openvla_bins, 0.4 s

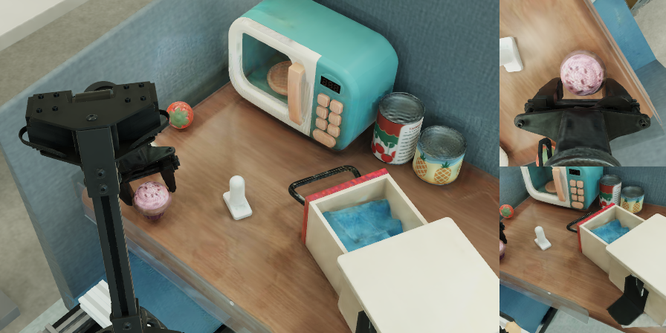R -131 28 965, 22 63 74, -95 31 1, 47. Camera 763, 0 -68 -74

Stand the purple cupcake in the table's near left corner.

128 128 128 128 128 128 176
